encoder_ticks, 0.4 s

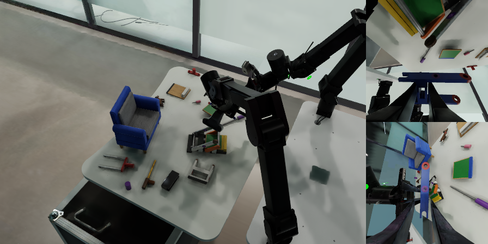R joints 17 73 19 27 -23 57, 299 -123 169, 64 63 -44, -3 -55 -83, 33. L joints -40 122 94 -42 26 -124, 317 -76 134, -5 -54 -84, 98 -17 5, 20. Camera 58 757 1024, 32 -58 -75, -88 -48 0
2247,2877,2263,2358,1788,2696,33,1594,3432,3115,1576,2342,639,20

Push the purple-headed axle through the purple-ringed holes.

2156,2837,2209,2330,1690,2496,34,1594,3432,3115,1577,2342,639,0
